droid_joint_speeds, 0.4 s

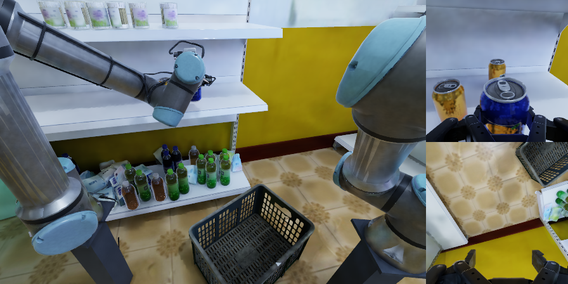R joints 45 -127 111 -96 -70 -41, 375 -547 929, 49 0 -87, 1 100 1, 88. L joints -135 -91 -125 -3 137 -211, 419 162 833, 89 15 -43, 17 -99 1, 67. Camera -347 15 1086, 82 7 -57, 9 -100 0

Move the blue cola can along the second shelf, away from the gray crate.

[0.00, 0.00, 0.00, 0.00, 0.00, 0.00, 0.00, -0.10, 0.37, -0.34, -0.21, 0.24, -0.26, 0.70]
